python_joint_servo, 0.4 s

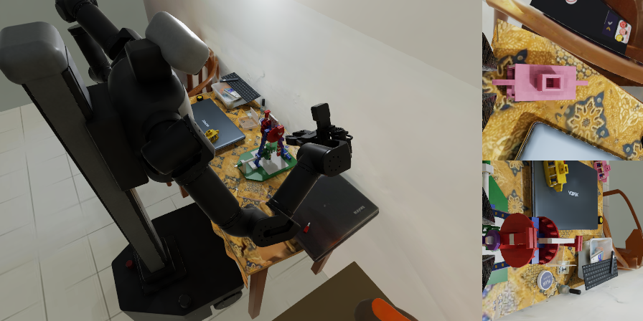R joints -30 -32 13 -104 -5 33 91, 453 -103 245, -3 85 -52, 100 5 1, 29. L joints -43 127 -133 -132 92 -29 17, 51 545 54, 41 28 -87, 54 -84 -2, 20. Camera -62 -707 959, 30 60 -74, 89 -45 0
right.servo_j([-0.521, -0.560, 0.223, -1.820, -0.080, 0.573, 1.595])
right.gripper.move(0.029)
left.servo_j([-0.754, 2.215, -2.318, -2.300, 1.599, -0.511, 0.293])
left.gripper.move(0.020)

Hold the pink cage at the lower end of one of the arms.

right.gripper.move(0.030)
left.servo_j([-0.774, 2.186, -2.322, -2.277, 1.613, -0.511, 0.297])
left.gripper.move(0.018)
